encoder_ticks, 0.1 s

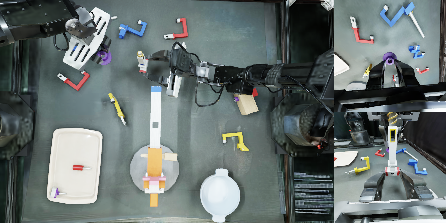R joints -25 25 37 -17 -48 8, 172 28 68, 18 95 -27, 98 -19 1, 39. L joints 33 7 18 0 62 -119, 196 149 91, 1 -2 -100, 88 -48 2, 24. Camera -3 -2 699, 7 -5 -100, 0 -100 5
1762,2328,2473,1851,1500,2135,39,2429,2126,2251,2043,2754,697,24

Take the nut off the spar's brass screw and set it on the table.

1762,2331,2475,1852,1497,2133,0,2439,2142,2292,2041,2706,725,0
